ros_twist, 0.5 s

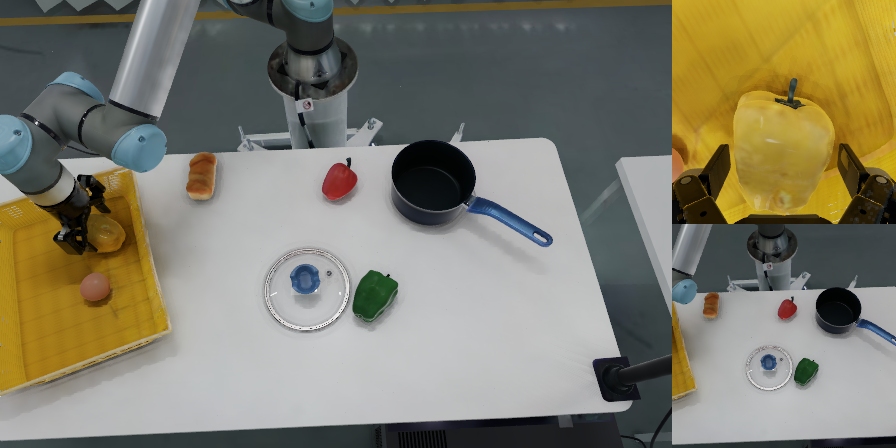R 649 -134 50, 0 0 -100, -92 -38 -1, 85. Camera 781 494 895, -39 -22 -90, -46 89 -1

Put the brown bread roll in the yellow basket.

twist: {linear: {x: -0.045, y: 0.019, z: 0.101}, angular: {x: 0.00, y: 0.01, z: -0.23}}
gripper: {position: 0.086}
